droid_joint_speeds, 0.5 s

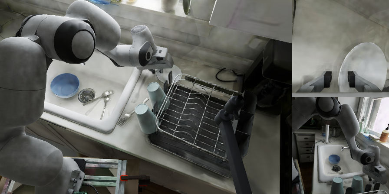R joints -16 46 -19 -104 -13 154 40, 542 -386 31, -7 -34 -94, -19 -92 35, 31. Camera -113 -349 848, 51 2 -86, 4 -100 0

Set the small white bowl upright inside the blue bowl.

[0.00, 0.00, 0.00, 0.00, 0.00, 0.00, 0.00, 0.60]
